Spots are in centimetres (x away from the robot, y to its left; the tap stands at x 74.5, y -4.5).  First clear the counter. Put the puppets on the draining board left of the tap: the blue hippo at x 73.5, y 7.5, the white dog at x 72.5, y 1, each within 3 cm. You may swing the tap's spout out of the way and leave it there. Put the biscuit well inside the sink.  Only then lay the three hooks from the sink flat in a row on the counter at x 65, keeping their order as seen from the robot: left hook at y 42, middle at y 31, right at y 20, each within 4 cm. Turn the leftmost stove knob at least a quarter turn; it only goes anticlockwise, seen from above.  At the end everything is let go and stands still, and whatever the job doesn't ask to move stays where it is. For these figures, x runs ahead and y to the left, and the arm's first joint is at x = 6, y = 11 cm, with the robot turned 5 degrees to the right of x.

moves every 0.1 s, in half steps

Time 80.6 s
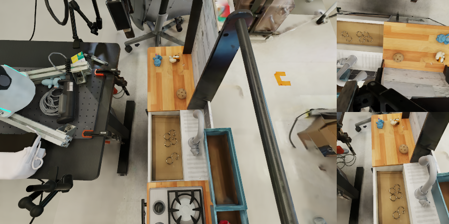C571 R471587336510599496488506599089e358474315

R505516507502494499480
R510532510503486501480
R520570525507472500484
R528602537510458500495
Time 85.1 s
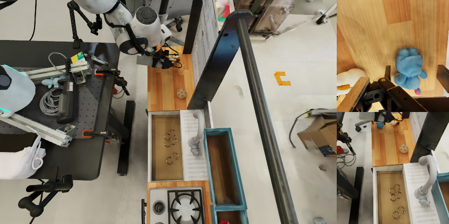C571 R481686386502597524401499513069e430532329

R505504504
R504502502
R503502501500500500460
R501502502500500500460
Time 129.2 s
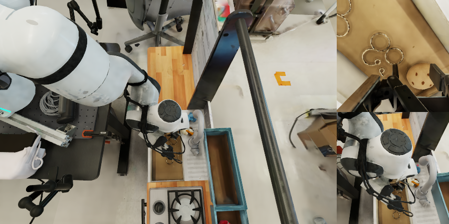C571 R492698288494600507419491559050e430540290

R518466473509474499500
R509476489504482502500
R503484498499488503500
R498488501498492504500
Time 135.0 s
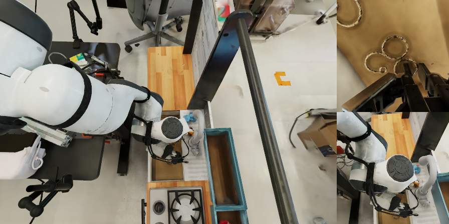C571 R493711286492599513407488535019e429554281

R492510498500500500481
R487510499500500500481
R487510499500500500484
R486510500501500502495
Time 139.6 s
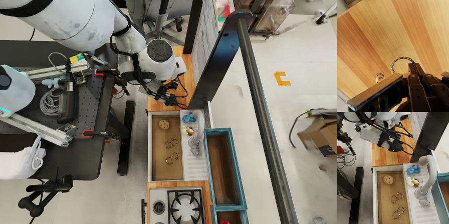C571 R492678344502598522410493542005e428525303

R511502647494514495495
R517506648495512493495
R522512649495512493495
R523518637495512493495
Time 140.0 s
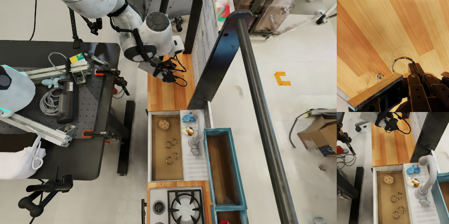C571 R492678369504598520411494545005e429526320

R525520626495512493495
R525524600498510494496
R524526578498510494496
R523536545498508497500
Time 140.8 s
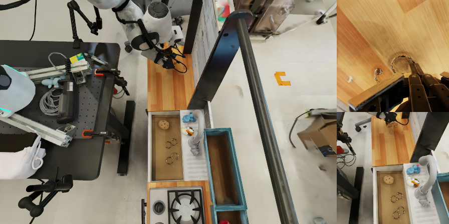C571 R494686388506598520412496548003e429536334

R517516503498504497498
R513510501
R510508500
R509510499498504497520
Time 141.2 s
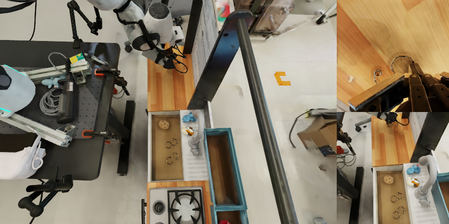C571 R494687388507598520412496548004e430537335

R509508499498504497520
R507508500499504498517
R506504501499504498507
R503504501
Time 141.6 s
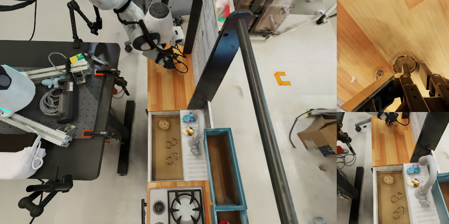C571 R495687388508598519413497550022e429538336

R502504499
R500504500
R499504498
R499504498
R499504498
R499504498
R499504498
R497504499
R497504499
R497504499
R497504499
R497504499
R497504499
R497504499
R497504499
R497504499
R497504499
R497504499
R497504499
R495486493
R493468490
R492456471501504502500
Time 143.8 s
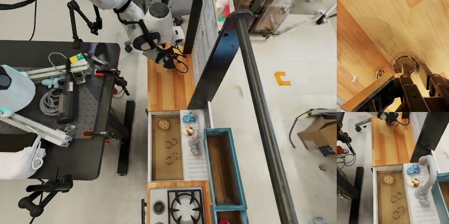C571 R496687388508598518414498550022e429538336

R490442451499508503500
R488438411499518506500
R483438380497526507500
R479440349496534508500
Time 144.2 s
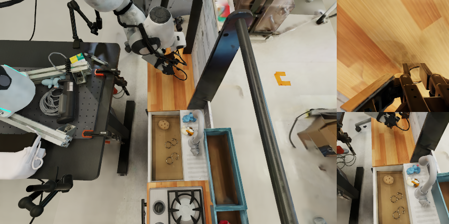C571 R497685376508598517419497559022e430534331

R474442331496540508500
R471444326495542511500
R469444327495544511500
R468446330495546511528
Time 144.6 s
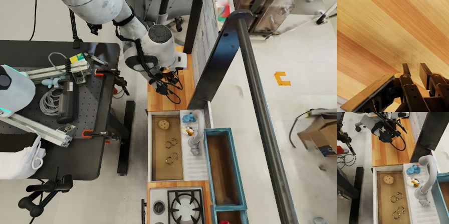C571 R497683348508599512435496576024e429528320

R469450335495548511528
R469458337495544511525
R470464339495542511514
R472476339493540512505
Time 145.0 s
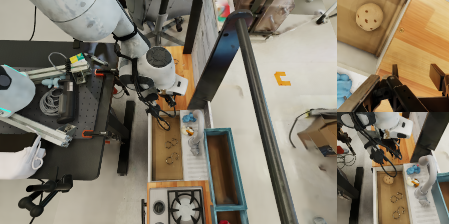C571 R496682321507600506455497589050e429524311

R474484341493542515500
R481500348491544516500
R491514353491544516500
R508532371493542515500
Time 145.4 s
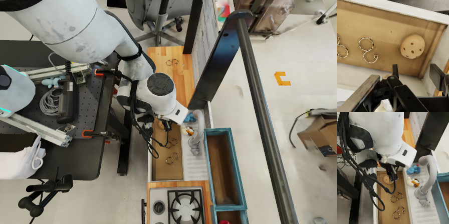C571 R493684295502600499477501597051e429526305

R519548383494540516500
R524554408496534515500
R528554428497530514500
R526542453501522512500
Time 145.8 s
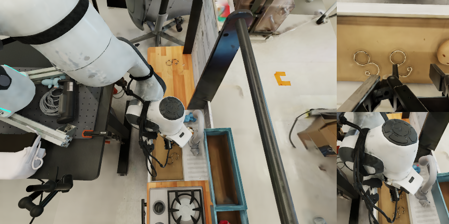C571 R495693279495600495493504600051e432536302

R524530471501516509500
R518512488502510506500
R512500497503506505500
R506490501503504505500
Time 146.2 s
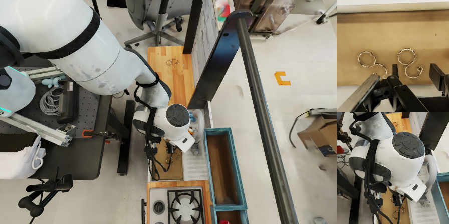C571 R497697276493600495498505600051e433542301

R502486503503504505500
R499484503503504505500
R498484504503502505500
R497484502
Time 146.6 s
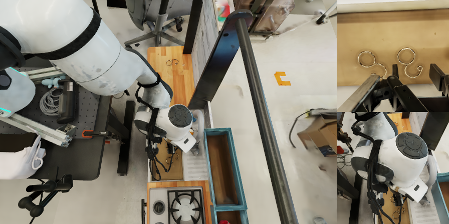C571 R498697276492600495499505600051e433542301

R497486502
R497488502
R498490504
R498492504
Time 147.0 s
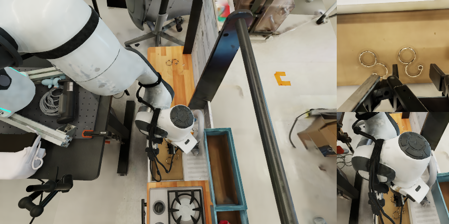C571 R498696276491600496499504600051e433542300

R496496505
R496498505
R493500505
R494500502
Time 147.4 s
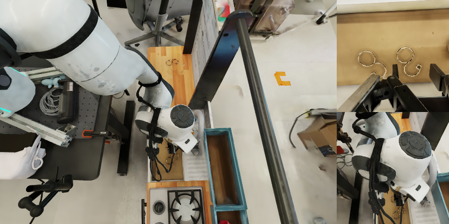C571 R498695276491600496499503600051e433541300

R496498501
hold
hold
hold
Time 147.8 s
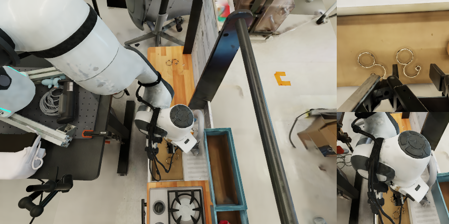C571 R497695276491600497499503600051e433541300

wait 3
R501520494
R500538490
R499564488
R500586486
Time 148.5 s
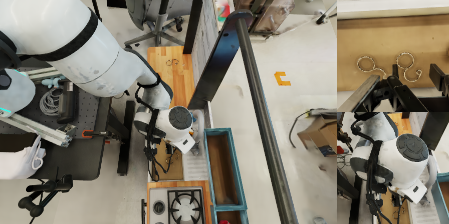C571 R495698276490599497500503600051e433543299

R508590487
R514584488
R519570489
R522556493
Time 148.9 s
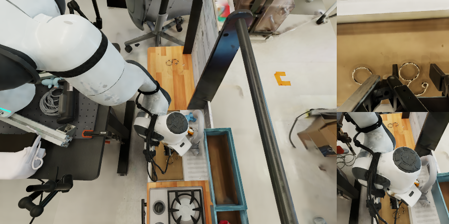C571 R494707275489599497500503600051e434550298

R522548493
R522544493
R519536492
R519530492
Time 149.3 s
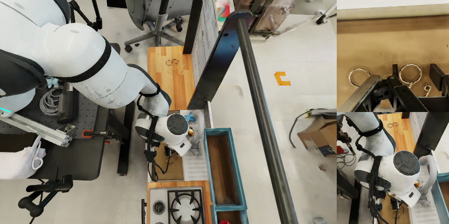C571 R494710275490599497500503600051e434554298

R517524493
R517522493
R515520494
R514520495
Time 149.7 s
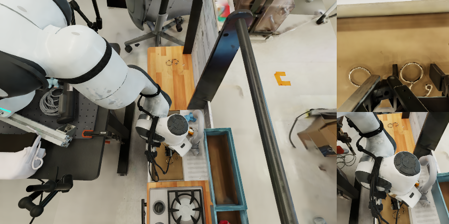C571 R495711275490599497499503600051e434555298

R507520495499500498460
R499516496499500498460
R498510497499500498460
R494512499500500500464
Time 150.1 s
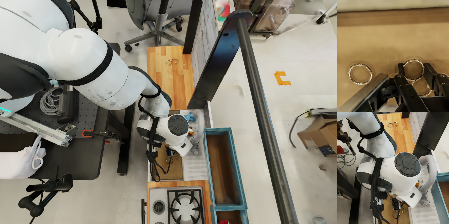C571 R496712274491600497499503600035e434556298

R492512498500500500466
R492512498500500500466
R493498500500500500466
R496482501
R496464501
R497444502
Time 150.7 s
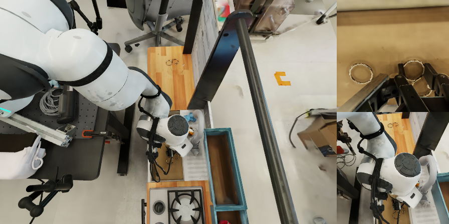C571 R497711274492600497499503600035e434556298

R495438503
R492436506
R487446506
R483460507
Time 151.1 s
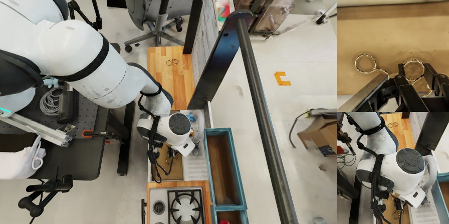C571 R499706274493600496499504600035e434552298

R478470507
R478474507
R481476508
R483474507
